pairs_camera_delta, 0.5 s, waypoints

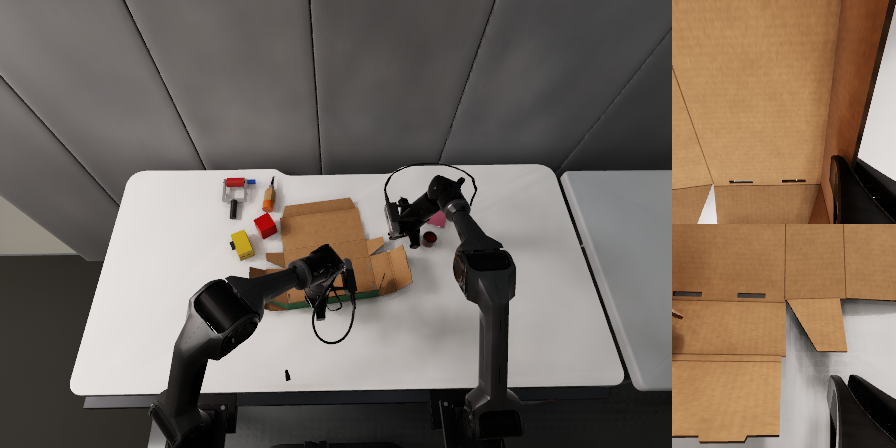R 159 30 1117, -46 48 75, -15 -87 47, 7. L -56 190 1009, -16 50 85, 16 86 -48, 2. Camera 1025, 1 -49 -87

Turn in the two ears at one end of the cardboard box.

R: position x=-31 y=+8 z=-6 rotation rx=-0.3 ry=-1.2 rz=+0.3 | L: position x=-2 y=+3 z=+1 rotation rx=-0.5 ry=-0.4 rz=+0.2 grip=-2
